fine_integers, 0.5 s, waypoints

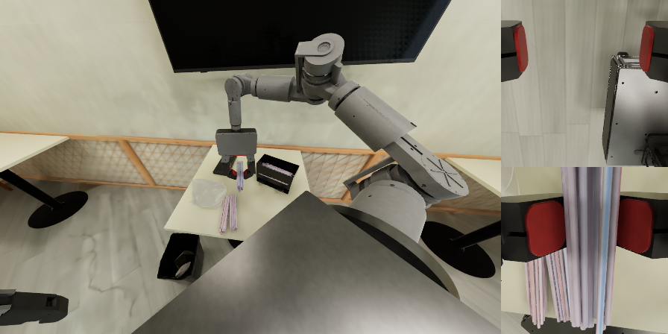R 587 -325 150, 0 0 -100, -57 -82 0, 3. L 458 419 173, -1 -3 -100, 0 -100 3, 106. Base. Head -38 42. Camera 121 -35 717, 58 -46 -67, -62 -78 0
58667,-32485,14963,-29974,9379,25,273,45841,41944,17307,31066,-66,-193,10600,0,0,0,-6614,7333

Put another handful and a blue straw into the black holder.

55733,-40926,21191,-31279,2882,-49,0,45852,41927,17306,31065,-54,-187,10600,0,0,6,-6592,7305
